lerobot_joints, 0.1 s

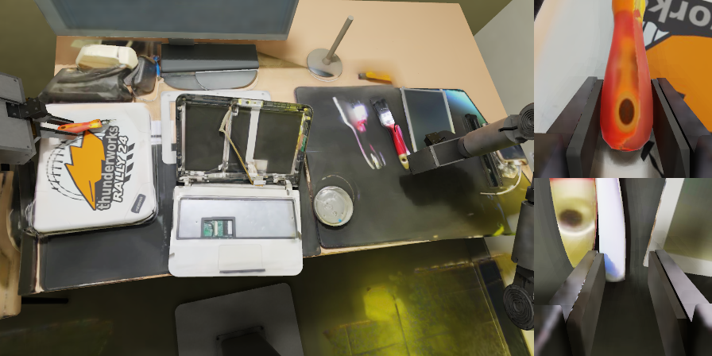R joints 125 -75 -87 -85 7 112 -14, 484 -440 30, 14 -10 -99, 11 -99 11, 20. L joints -130 -76 111 -59 -62 80 71, 634 324 62, 12 -63 -76, -98 -19 1, 21. Camera 305 91 652, 29 -22 -93, -18 -97 17
{"right_j1.pos": 124.8, "right_j2.pos": -75.3, "right_j3.pos": -86.6, "right_j4.pos": -84.7, "right_j5.pos": 6.6, "right_j6.pos": 111.8, "right_j7.pos": -14.4, "right_grip.pos": 25, "left_j1.pos": -130.1, "left_j2.pos": -75.7, "left_j3.pos": 111.4, "left_j4.pos": -58.6, "left_j5.pos": -62.2, "left_j6.pos": 80.2, "left_j7.pos": 71.3, "left_grip.pos": 26}

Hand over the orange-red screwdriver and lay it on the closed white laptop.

{"right_j1.pos": 125.7, "right_j2.pos": -74.7, "right_j3.pos": -86.7, "right_j4.pos": -83.1, "right_j5.pos": 6.4, "right_j6.pos": 112.0, "right_j7.pos": -15.2, "right_grip.pos": 25, "left_j1.pos": -130.2, "left_j2.pos": -75.9, "left_j3.pos": 111.4, "left_j4.pos": -57.8, "left_j5.pos": -62.2, "left_j6.pos": 79.9, "left_j7.pos": 72.0, "left_grip.pos": 49}
